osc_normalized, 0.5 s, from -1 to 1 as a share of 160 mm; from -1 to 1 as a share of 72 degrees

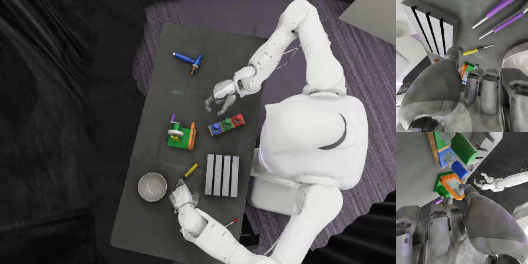R 369 -130 126, 20 69 -69, -95 30 3, 35, tips -52 -67 199, -50 -111 197, -28 -72 101, -7 -73 95, 13 -82 86. L 435 243 116, -10 -18 -98, 88 -47 0, 53, tips -53 60 198, -51 124 198, -26 75 101, -7 77 96, 12 80 85. Camera 393 244 1402, 3 -20 -98, -99 -14 0

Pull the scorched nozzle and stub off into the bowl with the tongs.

[0.280, -0.767, -0.111, -0.081, 0.031, 0.004, 0.20, 0.000, 0.000, 0.000, 0.000, 0.000, 0.000, 0.000, 0.000, 0.000, 0.000, 0.000, 0.000, 0.000, 0.000, 0.000, 0.122, 0.371, -0.288, 0.140, -0.074, -0.007, -0.18, 0.000, 0.000, 0.000, 0.000, 0.000, 0.000, 0.000, 0.000, 0.000, 0.000, 0.000, 0.000, 0.000, 0.000, 0.000]
